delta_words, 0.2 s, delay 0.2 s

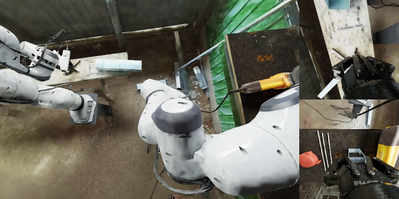R 549 520 10, -1 100 0, -15 0 99, 51. L -587 919 346, 23 97 -1, -4 -1 -100, 6. Camera 936, 1 99 13, 100 -1 0

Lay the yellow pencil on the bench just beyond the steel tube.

R left 1 away 1 tipaway 0 open 27 L right 2 up 56 tipaway 0 close 6
